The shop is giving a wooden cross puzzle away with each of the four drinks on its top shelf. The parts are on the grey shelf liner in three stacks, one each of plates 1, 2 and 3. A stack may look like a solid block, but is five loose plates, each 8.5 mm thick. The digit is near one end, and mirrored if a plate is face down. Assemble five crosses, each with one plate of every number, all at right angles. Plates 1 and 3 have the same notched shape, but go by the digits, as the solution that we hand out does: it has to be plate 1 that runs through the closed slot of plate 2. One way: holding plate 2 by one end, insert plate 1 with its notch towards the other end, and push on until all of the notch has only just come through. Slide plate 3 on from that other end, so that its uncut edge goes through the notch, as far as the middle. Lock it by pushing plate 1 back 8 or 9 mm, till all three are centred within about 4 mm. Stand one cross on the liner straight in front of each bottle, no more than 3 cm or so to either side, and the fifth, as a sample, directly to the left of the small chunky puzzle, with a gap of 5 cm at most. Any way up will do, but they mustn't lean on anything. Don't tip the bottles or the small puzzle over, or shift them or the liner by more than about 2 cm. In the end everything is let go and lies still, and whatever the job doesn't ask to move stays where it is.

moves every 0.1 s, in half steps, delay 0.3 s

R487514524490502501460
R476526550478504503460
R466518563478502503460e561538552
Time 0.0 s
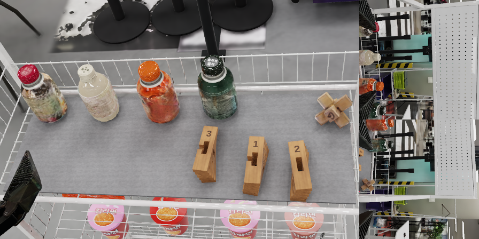C552 R528621304505505600600500495095e505607158 L418619342526504597597502474094e368621200

R477500539490500501464e569518531
R475508538488498502481
R472526550480502503490
R464516565480502503500e537550596
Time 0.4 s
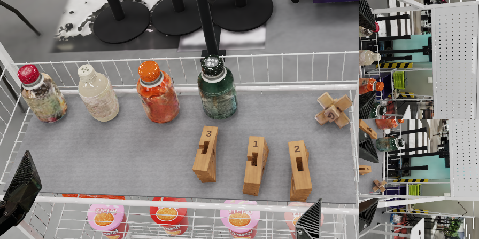C552 R525627313508519598600501492056e511612164 L418619342526504597597502474094e368621200

R475502542490500501500e543524563
R479504541490500499500
R474528550478504503500
R466522563478502505500
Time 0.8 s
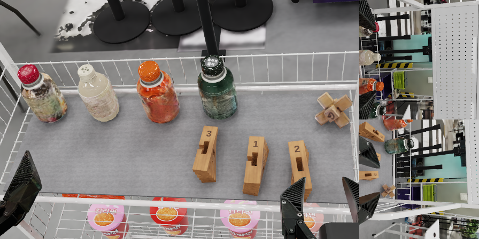C552 R520632322509532594600501490042e517619178 L418619342526504597597502474094e368621200

R479506541488500502500e512516577
R481510541488502502500e512510579
R480526551480504501500
R466526565476502503500
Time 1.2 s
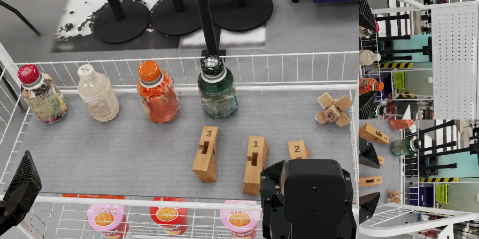C552 R515637330510545589599502488042e517626196 L418619342526504597597502474094e368621200

R479510543488502504500
R479510543488502504500e496494573
R476528548478504503500e488488596
R472526564476502501500
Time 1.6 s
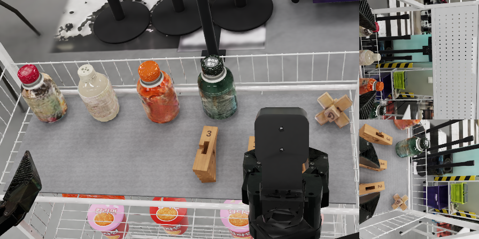C552 R511642339511556582599501486042e514627215 L418619342526504597597502474094e368621200

R479514541486500502500
R481516539488502502500
R481530541482504502500e492476566
R476526546482502504500e505470570
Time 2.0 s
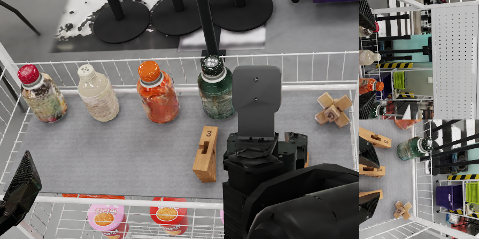C552 R506646349512567573599501484042e510625232 L418619342526504597597502474094e368621200

R492520533488502500500
R495522521
R496524513
R499526506498500500500e534494502
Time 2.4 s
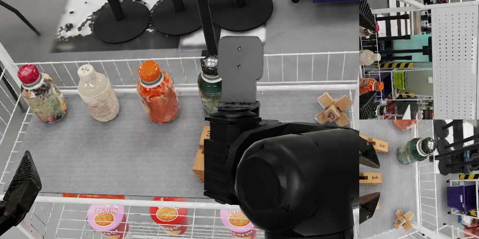C552 R503651356512575565598500482042e509621243 L418619342526504597597502474094e368621200

R501520506e539492505
R505518505
R499514506
R499514506
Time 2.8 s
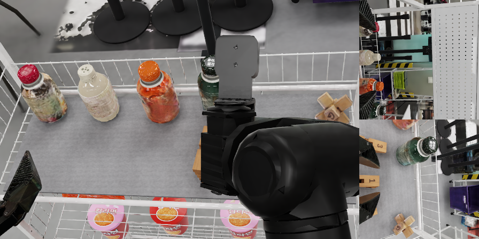C552 R502655359512576564598501481042e512620245 L418619342526504597597502474094e368621200

R501514506498500500500e533490508
R501512504e539488507
R506508501
R498502500
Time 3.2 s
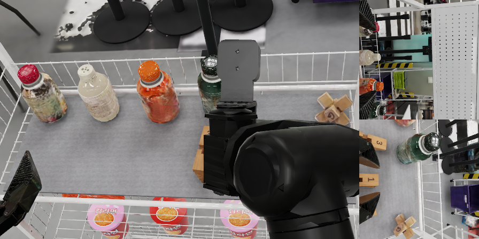C552 R502658360511576564598501481042e515619245 L418619342526504597597502474094e368621200

hold
hold
hold
hold
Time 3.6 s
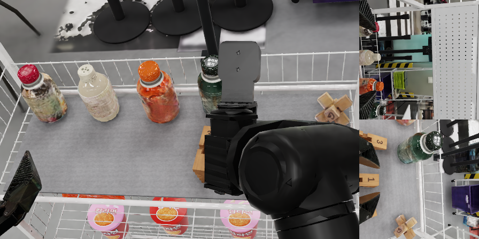C552 R502660360512576563598500481042e519618246 L418619342526504597597502474094e368622200

R498520500 L518512498496502488460
R498540502 L536522495493506477460
R499550496 L544530494493506475460e492502513
R499548496e522496495 L542530495493506475460e479502521
R500536498e524494499 L544532494493508475469
R502528498 L542530495493506475479
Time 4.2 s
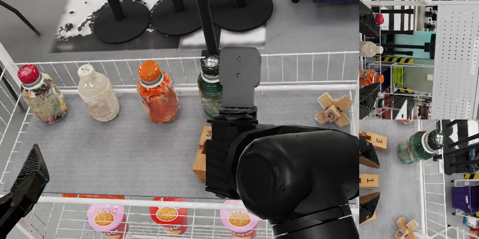C552 R502664361512576564598501481042e520618246 L423621342528504596596491472066e371622200

R496512501500500500460 L544530494492506473490e498506518
R500504498500500500460 L544530494492506473500e487506526
R500502498500500500467e515492504 L544532496493506477500
R500500498500500500476e519492506 L544532494493506475500
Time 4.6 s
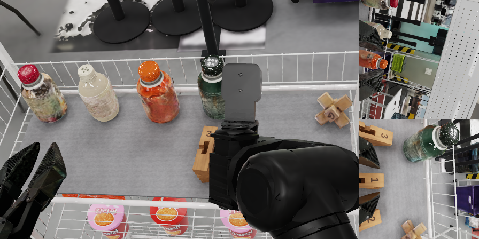C552 R502670361512576563598500481038e523617245 L431627340533503594591471469030e371623202

R502500500500500498476 L544530494492506473500e507508519
R500502500500500498476 L542532495491506475500e497508527
R500480500 L544532494493508477500
R500458500 L546530494493508475500
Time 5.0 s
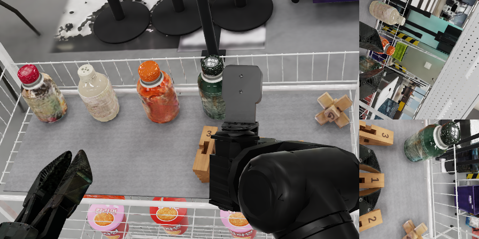C552 R502671361512576563598500481024e525616245 L440632339537501593582452467028e372624206

R493444505505504505490e515490506 L544532494491506475500e513508522
R482446504508506511490e512496500 L542528495492506473500e506508531
R470458500510510515490 L544530494493506475500
R458464500515516520490 L546532494493506475500
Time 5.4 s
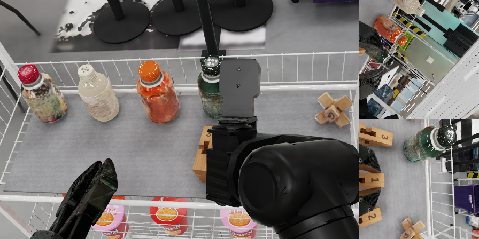C552 R502666360512577563598501480024e525616245 L449638338542498591569436467028e375626209

R447472495515516524490 L546530494493506475500e520508526
R451472494515516524490e488518471 L542532495493506475500e511508535
R455474496513516524490e495512476 L541526493495508478500
R459480493511512519490 L535524493494506483500
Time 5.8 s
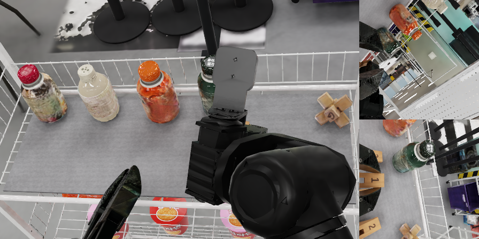C552 R495657361509572569595514473024e523618243 L457644337545495589554422468028e379628213

R465484493508510515490 L528518496494504485500
R477492495505506509490 L516510500497502490500e494502529
R483494496503504508490e516496500 L511506507e485502540
R481492496503504508490e523494503 L514502512502502500500
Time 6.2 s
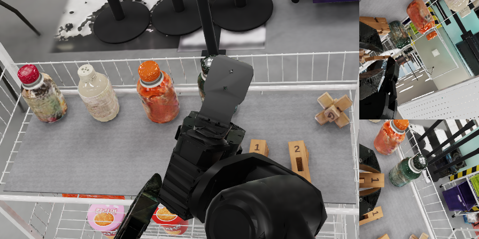C552 R487652361506567574588531465024e520621238 L465649336547491588539413470028e382629218

R482490498505504505490 L516500512
R480490499505504507490 L511502511500500498500
R483494496503504508490 L511502511499500496500e496500531
R483494494503504508490e514496502 L511502511e491500536
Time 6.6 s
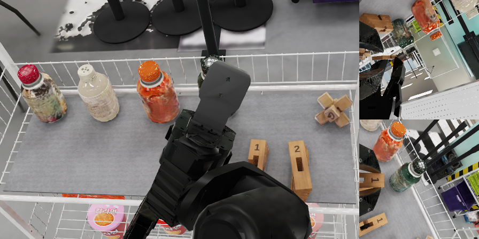C552 R484650360505564576585538462024e520622237 L467650337548490587536412470028e382629223

R483494496503504506490e519492506 L511500511500502500500
R490496497 L507500505
R494498497
R498500498
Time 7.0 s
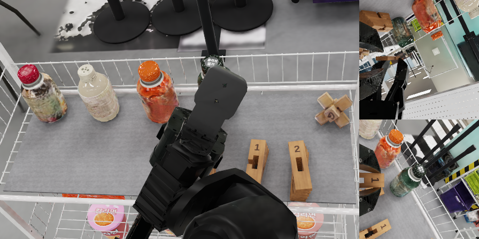C552 R481649360505562578581543461024e520622236 L469650339547489587534411471028e383629228

hold
hold
hold
hold
hold
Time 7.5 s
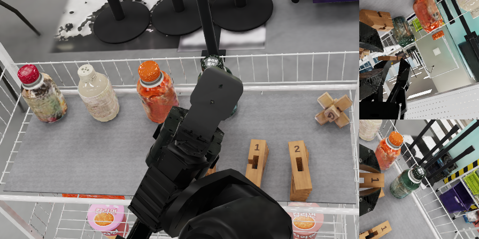C552 R480648360505562579581544461024e521622237 L470650340548490587534411471028e383629228

hold
L504502516498500502500
L508502531497498506500
L511498535
Re519492506 L514496530
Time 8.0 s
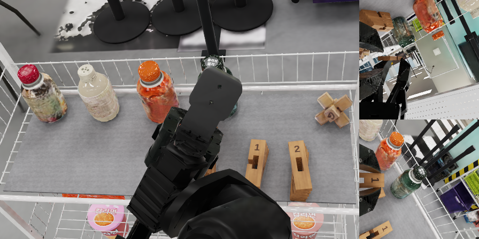C552 R480648360505562578581543461024e521621237 L470650340548490587535411471028e383629229

Re519492506 L508500517500500500471e504498530
L501500506500500500471e495498521
L502502500502500502480
L502502500500500500493
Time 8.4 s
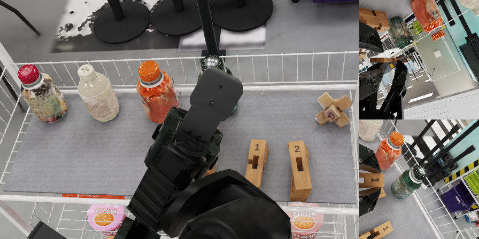C552 R480648360505562578581544461024e522621237 L472650346547492588537411473024e385629233

L502502500500500500493
L500500498500500500493
R498500500500500502518 L500500500
R498500500500500502518
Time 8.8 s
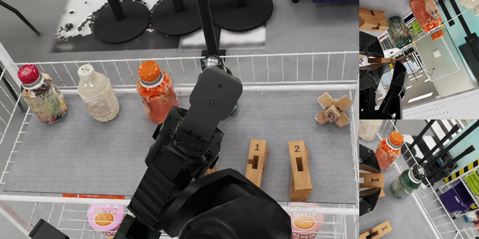C552 R481648360505562578581543461024e523621238 L472650347547492588537411472008e385629235

R500500500500500500516
R502500500500500500508
hold
hold
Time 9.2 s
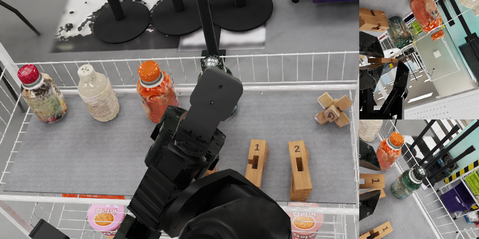C552 R480648360504562578581544461036e523620238 L472650347547492588537411472008e385629235

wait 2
R502482482500500498493
R503466461500500498493
R523476463503490492495 L486492500501514492493
R547498472502484482500 L472484500502526484493e423486528
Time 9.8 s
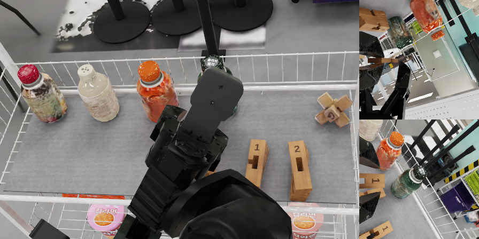C552 R481648359505562578581544460041e524620237 L472650347547492588537411472008e384629236

R570514479501482476500 L458480505502528484493e416482533
R564516483503480477500 L474476499502530484493
R553516487502488484500 L480484501500520488493
R549516488500486482500 L476484503503518490493
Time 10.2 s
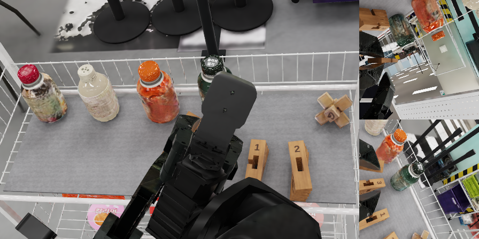C552 R487645353504561579587536468036e533618233 L468649347557488582527409469008e376628238

R557518486501480478500 L476482499502524486493
R553514491502486482500 L473488508501518490493
R551516487502486482500 L474488505501518490493
R556520485501482478500 L476486499500524486493
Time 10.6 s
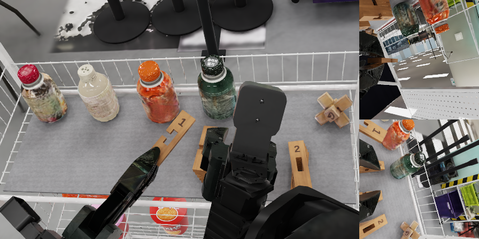C552 R498648350502559580595524480036e545613229 L464645346568481570511407464008e366624243

R553520487500488482500 L473492508501518490493
R539522491500488486500 L475490507501518490493
R539528491500488486500 L476490501500522488493
R543530492500490484500 L473492508501518490493
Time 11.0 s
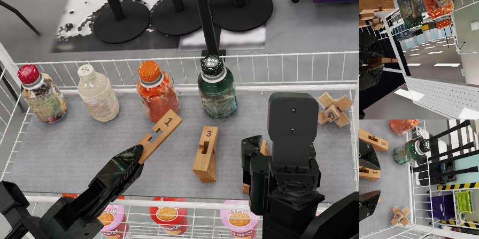C552 R510651348502558582599510491036e554606225 L459643346576474559497407463008e361621248

R522520495499494492500 L486496504499510496493
R508522499 L490498501499508496493
R503524504 L490496499499510494493
R503528506 L486496504499508494493
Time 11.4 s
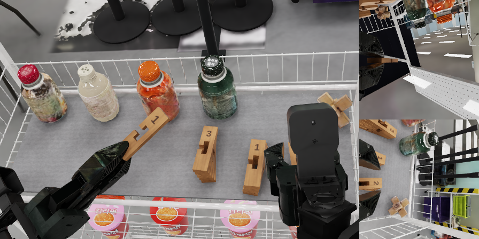C552 R517655347501557582600501499036e559602223 L455640346581467549485408464008e359618255

R503522504 L488496504499508496493
R503518504 L492498503500506498493
R501516506 L492496503501506496493
R501516506500500498500 L492496499499506496493
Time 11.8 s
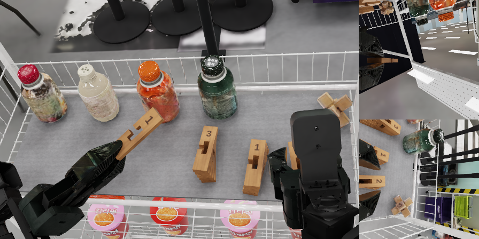C552 R518659348500557582600501499036e558603223 L453640346583464543479409465008e360616258

R503516506 L492498501500506498493
R500512502 L494498501
R500506500
hold
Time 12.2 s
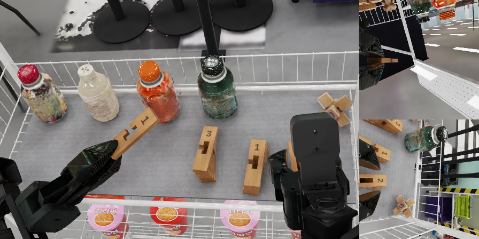C552 R518662349501557582600500499036e557604223 L451639346584462540475409466008e360615260

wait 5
R500516500
R500530500
R499536496
R499534496
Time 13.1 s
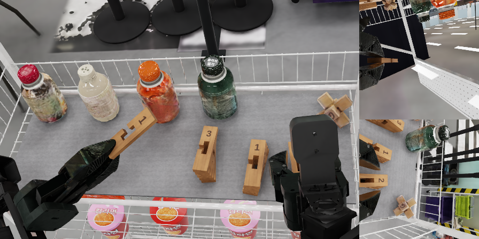C552 R518663350501557582600500499036e556605224 L451639346584462539474409466008e360615261

R500526498
R499522496
R499512496500500500464
R499506496500500500464
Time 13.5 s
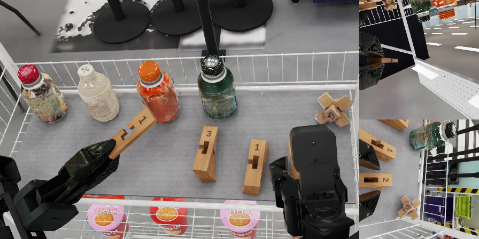C552 R518669350501557582600500499036e555606224 L451639346584462539474409466008e360615261

R498504498498500500473
R498504498498498500476
R500502498498498500476
R502504498500500500476
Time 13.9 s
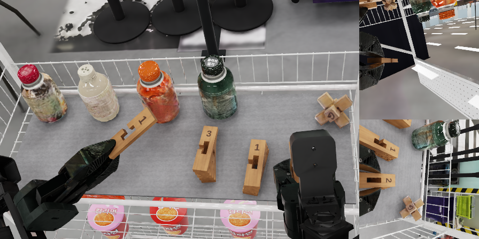C552 R518670350501557582600500499024e554607224 L451639346584462539474409466008e360615261

R502480498
R500458498
R487440506503496506490
R475436511504492514490
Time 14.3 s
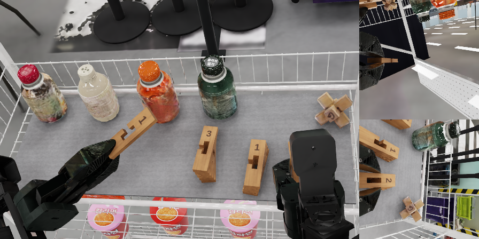C552 R518670349501557582600500499024e554607224 L451639346584462539474409466008e360615261

R461442513505488522490
R451442514508484527490
R447444513508482529490
R449446515506484529490e498504498
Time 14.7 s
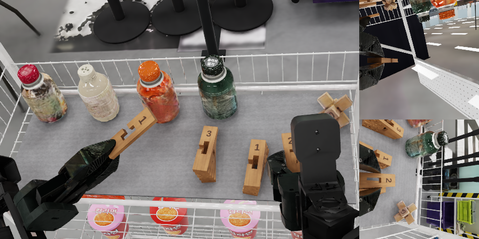C552 R514661349494557582600507503024e557604223 L451639346584462539474409466008e360615261

R448448515506484529490e492508501
R447450513506484531490
R451452512506484531490
R449448515506484529490
